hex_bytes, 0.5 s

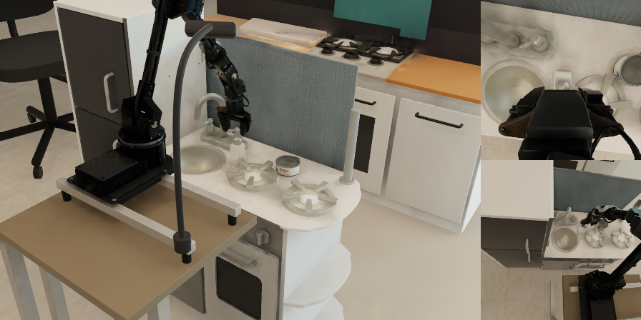R -15 625 1247, 9 98 16, 87 0 -49, 48. Camera 732, 0 50 87, 100 0 0

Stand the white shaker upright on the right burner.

7F38048E97FD80080322E
